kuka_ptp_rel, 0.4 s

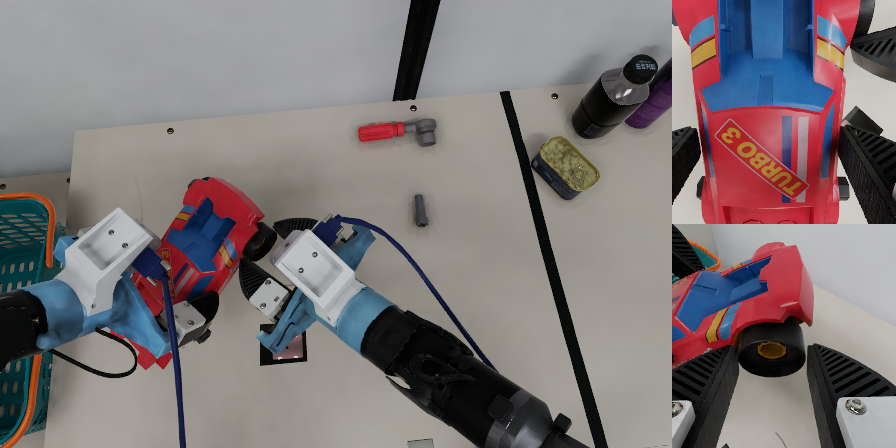R joints 43 84 -50 -5 -4 3, 336 24 187, 65 62 -44, 69 -72 0, 47. L joints -14 78 -63 -26 53 47, 322 137 174, 38 -42 -82, -74 -67 0, 94. Camera 169 -44 723, 33 -3 -94, -11 -99 -1

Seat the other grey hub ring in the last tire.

R: PTP_REL {A1 -0.24, A2 -0.01, A3 0.22, A4 -3.49, A5 -0.51, A6 3.25}
R: GRIP(59.8)
L: GRIP(53.2)
